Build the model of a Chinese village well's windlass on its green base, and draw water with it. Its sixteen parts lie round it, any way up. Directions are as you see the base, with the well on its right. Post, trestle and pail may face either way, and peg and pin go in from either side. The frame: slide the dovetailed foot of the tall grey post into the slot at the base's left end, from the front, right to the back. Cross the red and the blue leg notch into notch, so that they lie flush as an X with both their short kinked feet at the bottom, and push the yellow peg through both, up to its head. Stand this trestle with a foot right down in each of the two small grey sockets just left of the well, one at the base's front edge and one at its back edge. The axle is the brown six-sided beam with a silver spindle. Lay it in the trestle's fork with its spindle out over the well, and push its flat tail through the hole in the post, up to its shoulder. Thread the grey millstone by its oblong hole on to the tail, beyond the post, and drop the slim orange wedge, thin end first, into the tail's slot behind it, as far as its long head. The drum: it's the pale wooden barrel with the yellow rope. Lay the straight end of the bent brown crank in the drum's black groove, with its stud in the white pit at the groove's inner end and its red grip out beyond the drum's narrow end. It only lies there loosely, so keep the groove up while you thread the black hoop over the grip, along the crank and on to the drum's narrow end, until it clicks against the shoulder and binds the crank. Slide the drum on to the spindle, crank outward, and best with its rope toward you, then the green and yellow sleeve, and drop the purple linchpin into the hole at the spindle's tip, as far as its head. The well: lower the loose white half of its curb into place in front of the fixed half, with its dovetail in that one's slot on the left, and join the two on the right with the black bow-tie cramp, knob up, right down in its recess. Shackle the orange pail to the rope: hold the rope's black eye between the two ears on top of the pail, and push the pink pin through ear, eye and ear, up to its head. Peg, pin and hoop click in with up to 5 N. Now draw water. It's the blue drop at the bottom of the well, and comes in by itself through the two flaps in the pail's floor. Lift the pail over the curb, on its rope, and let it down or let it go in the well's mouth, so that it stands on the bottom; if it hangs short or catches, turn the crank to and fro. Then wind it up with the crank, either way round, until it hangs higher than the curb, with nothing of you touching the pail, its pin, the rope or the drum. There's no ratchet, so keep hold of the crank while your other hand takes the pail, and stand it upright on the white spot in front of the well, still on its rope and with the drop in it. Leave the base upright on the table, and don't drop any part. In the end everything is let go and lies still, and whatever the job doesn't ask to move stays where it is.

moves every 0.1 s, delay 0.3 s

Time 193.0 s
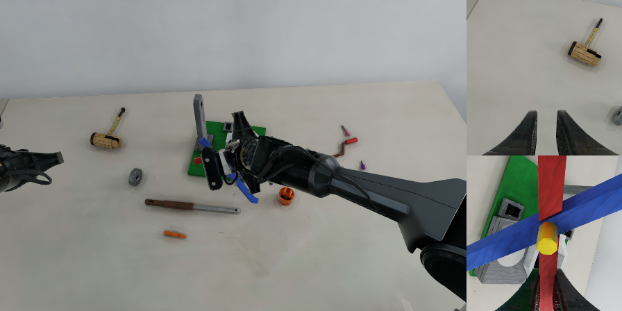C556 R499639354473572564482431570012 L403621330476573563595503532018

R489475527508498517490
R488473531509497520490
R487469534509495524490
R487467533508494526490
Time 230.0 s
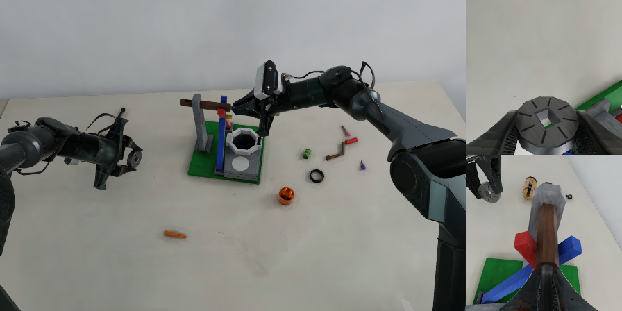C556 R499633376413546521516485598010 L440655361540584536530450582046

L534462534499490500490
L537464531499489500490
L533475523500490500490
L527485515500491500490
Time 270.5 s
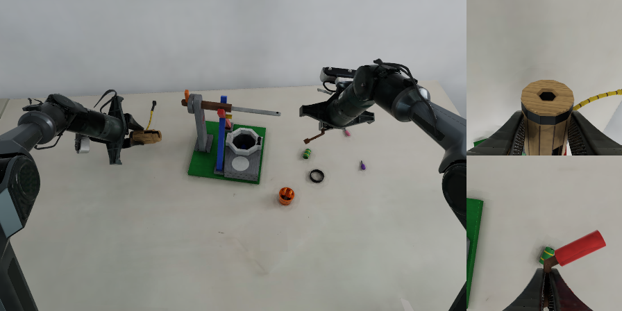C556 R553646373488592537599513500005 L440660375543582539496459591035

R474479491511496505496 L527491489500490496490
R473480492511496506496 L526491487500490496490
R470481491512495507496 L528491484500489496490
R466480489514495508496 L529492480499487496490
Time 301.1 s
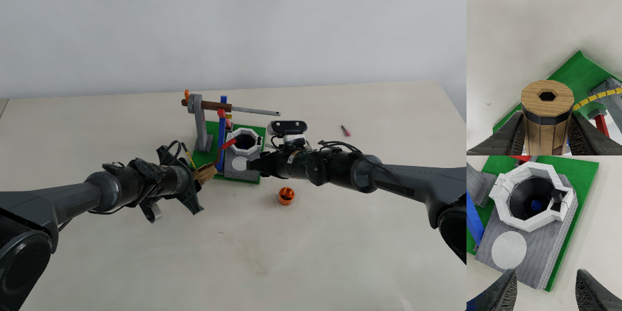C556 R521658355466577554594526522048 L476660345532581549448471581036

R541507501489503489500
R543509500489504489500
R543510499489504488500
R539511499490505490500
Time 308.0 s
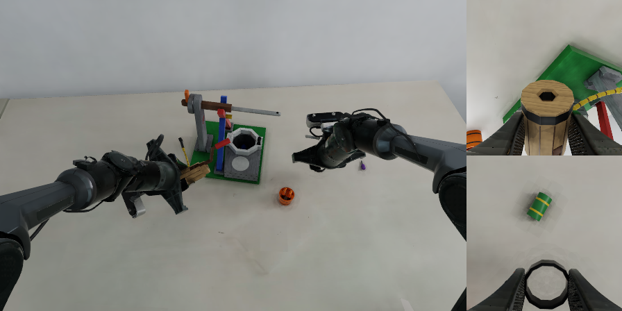C556 R553665359498594534600499508035 L471654343539580546459471586036

R472476506519490505490 L482480483503514501490
R465473504521488507490 L479478479504517501490
R460470503523487508490 L478478476505518501490
R459469498522486510490 L481479474506519501490
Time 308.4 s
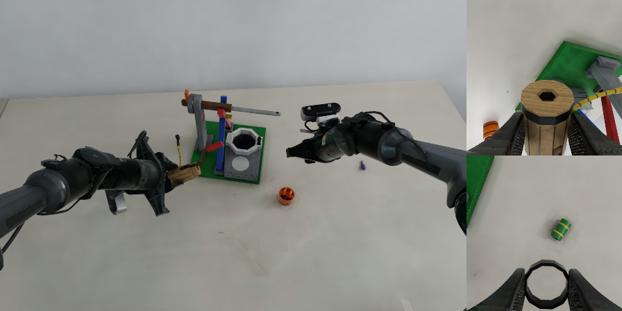C556 R547657361492587548599501516035 L466648339546578542470469590036

R458469494520486511490 L483480473507520501490
R469476495515489508490 L489486480505515501490
R469476492514489508490 L493489485505514500490
R467475487514488509490 L496490488506515500490
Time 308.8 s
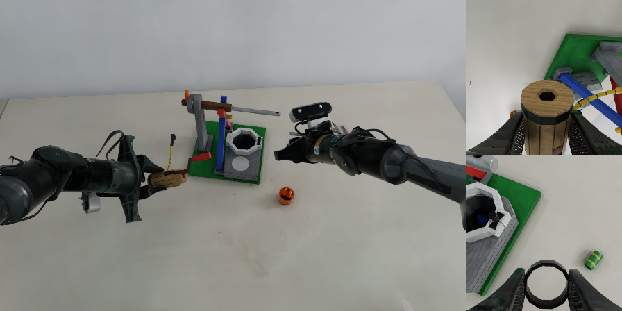C556 R534648361474572565595506531035 L459640331554576536490463592036

R471478487512489508490 L497491490506513500490
R470475484512488509490 L499491493506512499490
R468473481513487510490 L500492496505510499490
R470476481511488509490 L500493497505508499490
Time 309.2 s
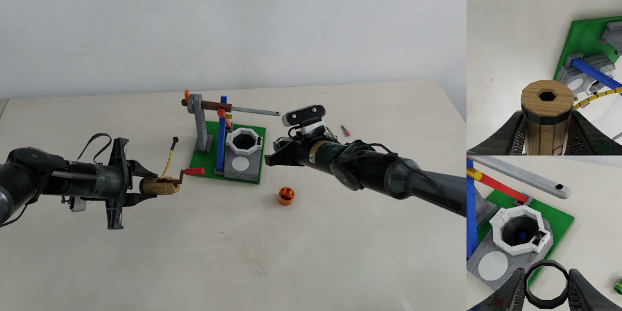C556 R526642358463562569591509541035 L458638328558575532502459591036

R470475478511487510490 L500493500503505499490
R470474474511486511490 L500494501502502499490
R472476474510487510490 L500495502
R472475471510487511490 L499495502
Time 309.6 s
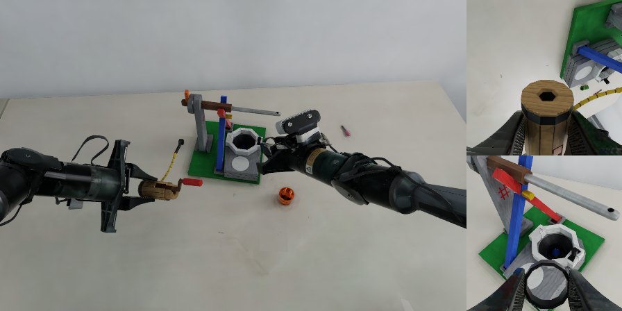C556 R518636353450550570585513552035 L458637325562573528512456589036

R472474468509486512490 L499495502
R475476469508486511490 L500496502
R475476466508486511490 L500497502
R475476463508485512490 L500498501
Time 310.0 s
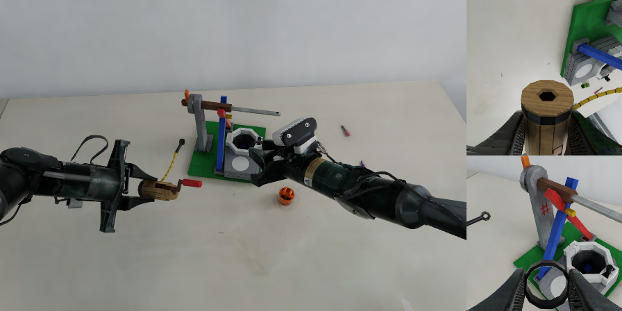C556 R511630345436538567576516563035 L458637325562573528513455588036

R477477463507486512490
R477477462506485512490
R477477460506485512490
R478479461506485512490
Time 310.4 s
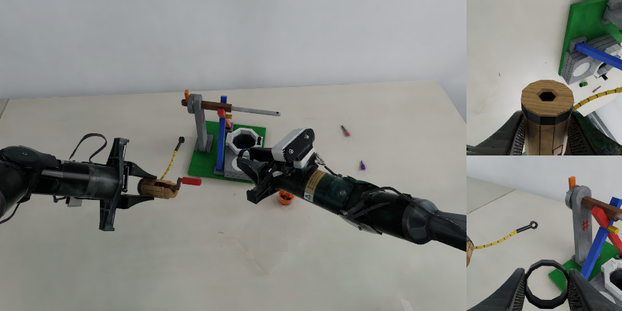C556 R503623334422524558563520575035 L458636326563573529513454588036

R478483466505487510490
R479486472504489509490
R481489477503491507490
R484493482502493506490
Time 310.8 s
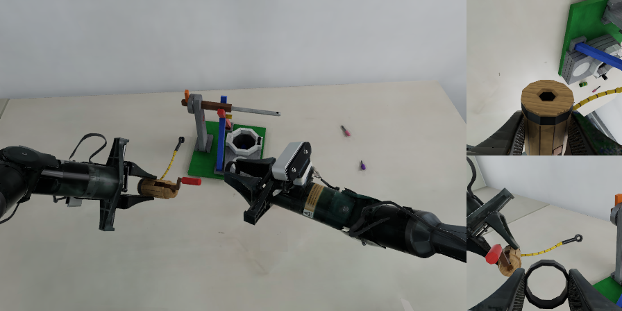C556 R497618324414514549551523583035 L458636326563573529513454588036

R487496487502495505490
R489499492502496504490
R490500496501497503490
R489500498
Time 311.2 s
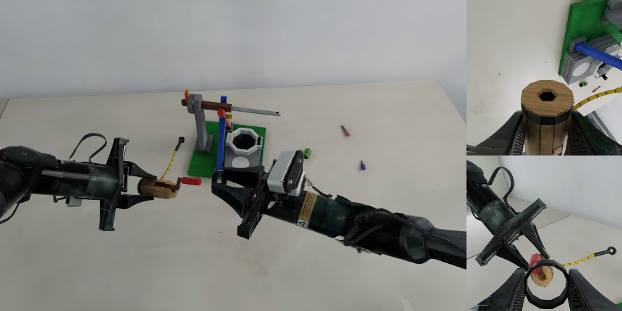C556 R492615318409507541542524588035 L458636326563573529513454588036

R489498499
R488496499502499502490
R490496499502499502490
R493496499502499502490
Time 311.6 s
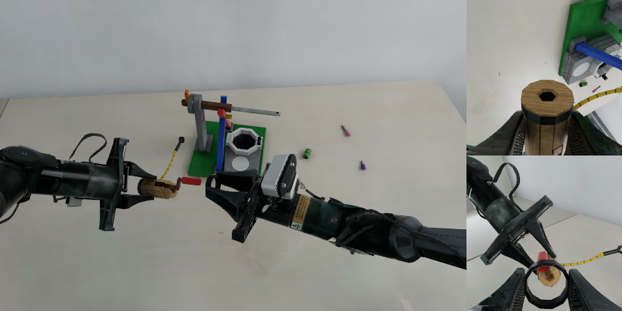C556 R490616317408506539540525588035 L458636326563573529513454588036

R496497499
R496496498
R497496498
R497496498
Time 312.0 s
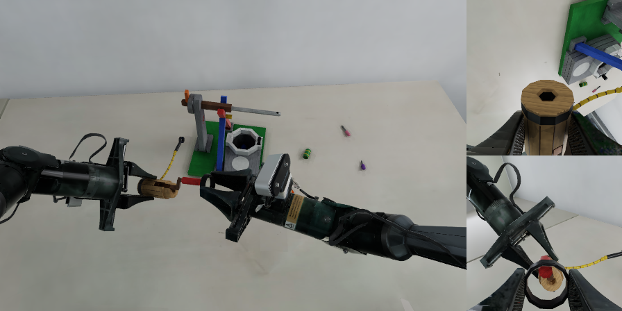C556 R487616318408506539539525588035 L458636326563573529513454588036

R497496498
R498497498
R499498499
hold
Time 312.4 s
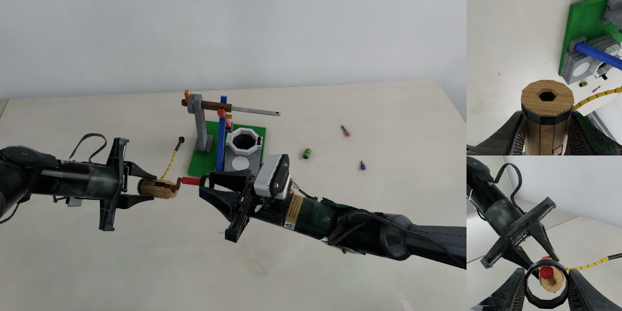C556 R487616317408505539539525589035 L458636326563573529513454588036

hold
hold
R493502503499500498490
R486505506499499496490
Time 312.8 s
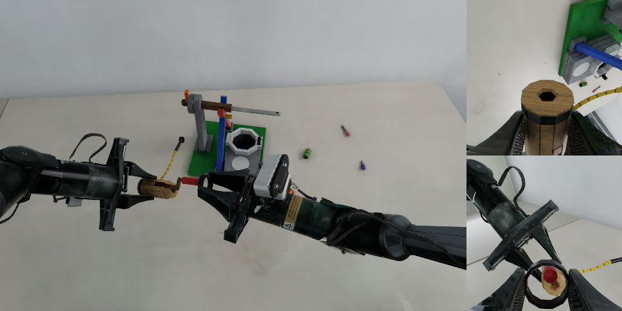C556 R487615317408504539538524589035 L458636326563573529513454588036

R481508508498499495490
R481511509497499493490
R483512507496499492490
R485511506495499491490
R489511503495499489490
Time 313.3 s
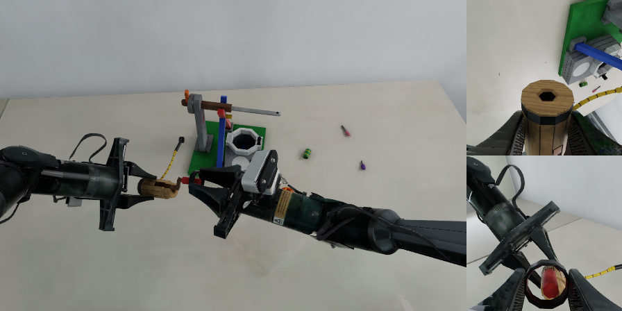C556 R482616319408506538538523590035 L458636326563573529513454588036

R492510502494499487490
R495510501494500485490
R496509501494500485490
R498506501495501486490
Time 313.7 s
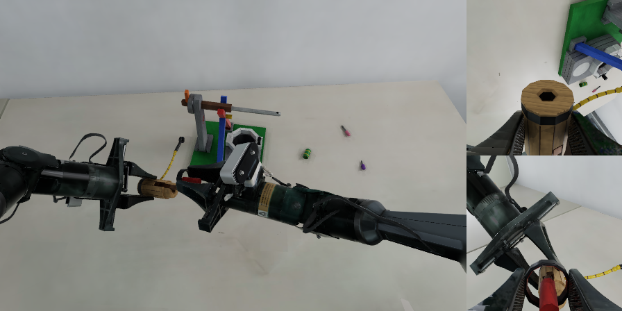C556 R477618321408515537539523589035 L458636326563573529513454588036

R499503501496501488490
R500501501497501490490
R501500502498501492490
R502500502498502493490
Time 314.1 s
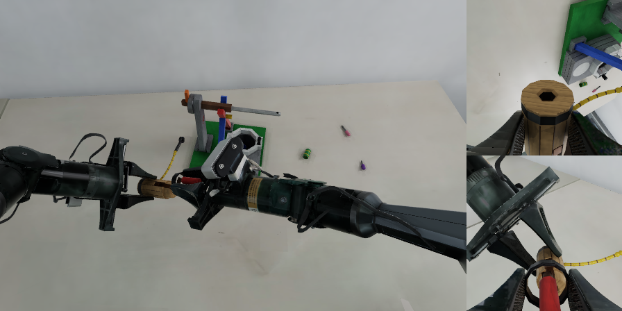C556 R474621321412532534542521588035 L458636326563573529513454588036

R502500502498502494490
R501503503499502494490
R500506504499502494490
R500508505499502494490
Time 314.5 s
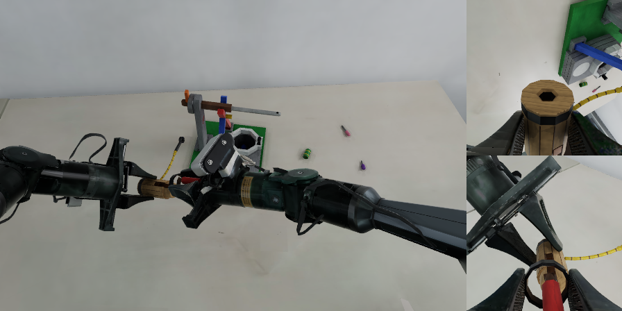C556 R473622321414540533543520588035 L458636326563573529513454588036

R500511506499503495490
R501510505500503497490
R501508505501502500490
R502506505
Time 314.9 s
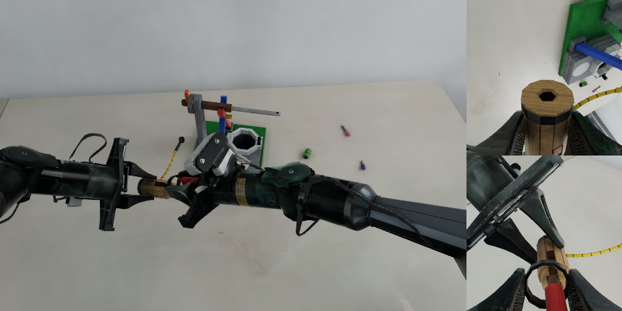C556 R472624321417545531544519588035 L458636326563573529513454588036

R502508505501502501490
R502510503501502502490
R503511503
R503509502501501502490
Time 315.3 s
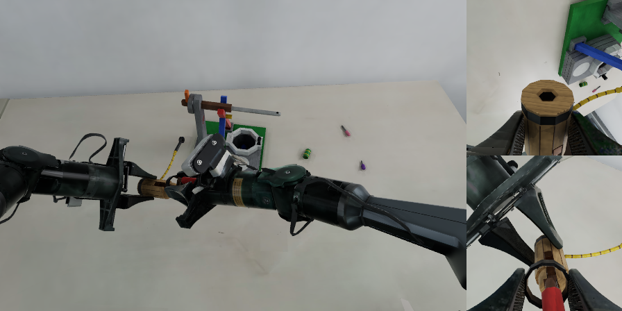C556 R471625322416544532544519588035 L458636326563573529513454588036

R503507501501501503490
R503506501502501504490
R503505502502501505490
R503506502502501506490
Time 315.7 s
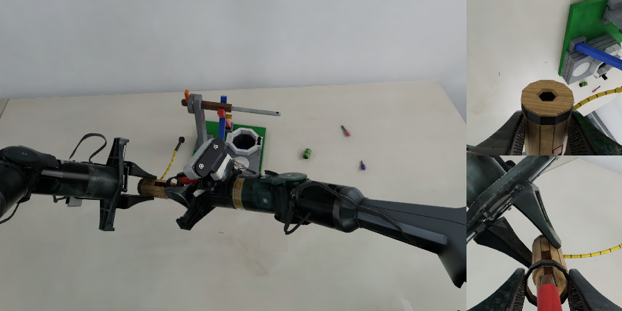C556 R471626322415541533544519588035 L458636326563573529513454588036

R503506502502501508490
R503506502503501508490
R503505503503501509490
R504504503503501508490
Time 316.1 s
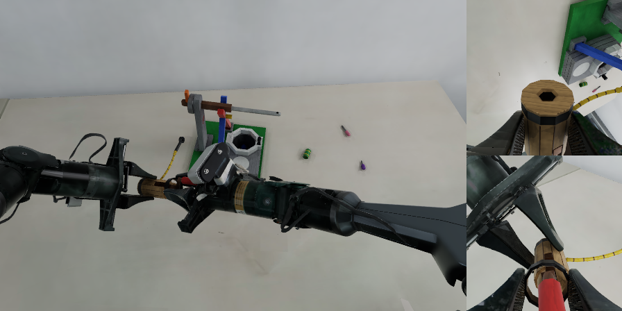C556 R470627322412533534542520588035 L458636326563573529513454588036

R504503503503501508490
R504503502502501508490
R504504501502501508490
R504504501502501507490
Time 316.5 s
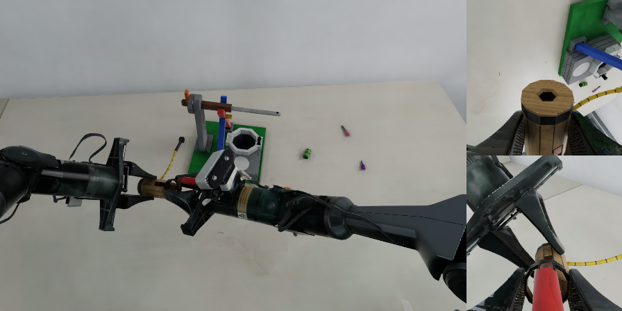C556 R470628322409523535540522589035 L458636326563573529513454588036

R504504501503501507490
R504504502503501507490
R504504502502501507490
R505503502501501505490
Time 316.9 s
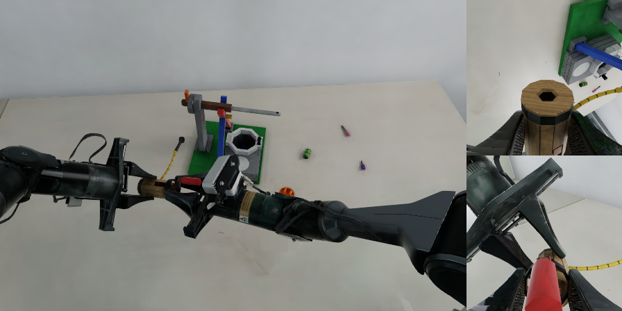C556 R470628322407513535538523590035 L458636326563573529513454588036

R505503502
R505503502
R504504501
R504505501
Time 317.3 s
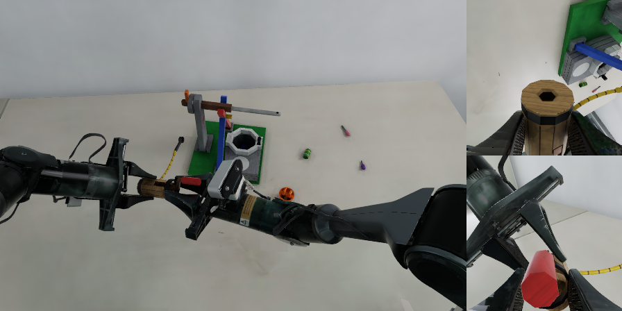C556 R470628322407505536536524590035 L458636326563573529512454588036

R503504501
R502502500
hold
hold
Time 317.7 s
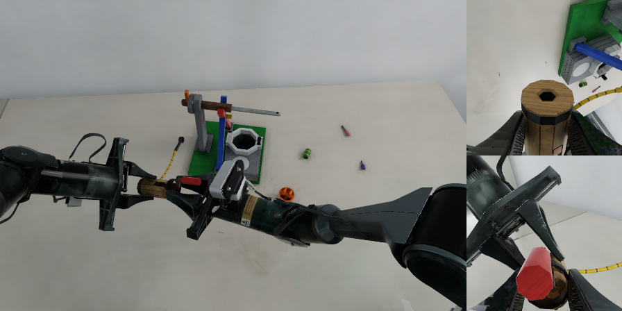C556 R470629322407505536536524590035 L458636326563573529512454588036

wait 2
R501501500
R501503500
R501505501
R501507501
R501505500
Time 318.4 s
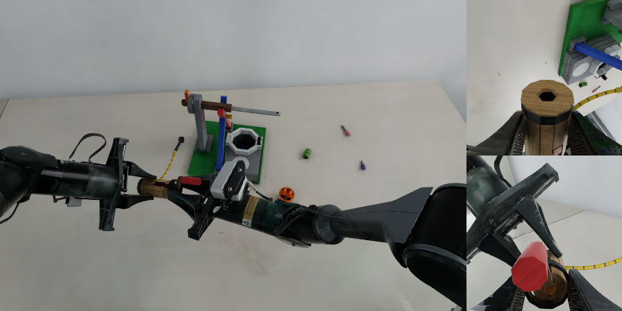C556 R471629322407505536537524590035 L458636326563573529512454588036

R500503500
hold
hold
R500502500
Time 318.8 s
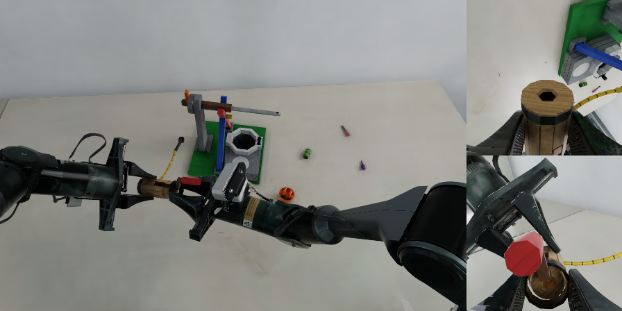C556 R471631322407505536536524590035 L458636326563573529512454588036

R501502500
R501502500
hold
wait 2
R498502500
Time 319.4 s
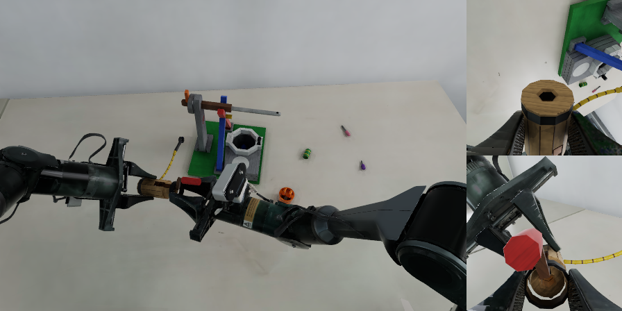C556 R471631322407505536536524590035 L458636326563573529512454588036

R496502500
R495501500
R495501501
R493502502
R491502502
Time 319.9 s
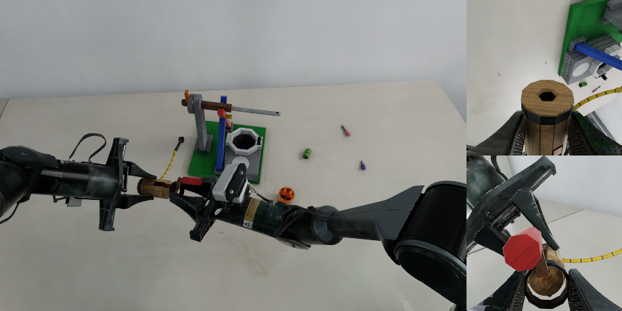C556 R471632323407505537537524590035 L458636326563573529512454588036

R490503502
R489503503
R491503502
R493502501
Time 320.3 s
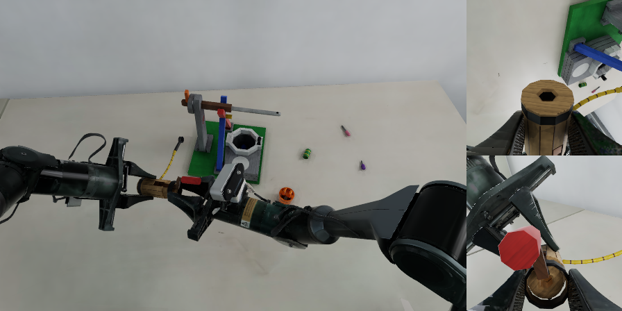C556 R470632323407504537537525590035 L457636326562573529512454588036

R495502501
R496502500
R496501500
R497501500
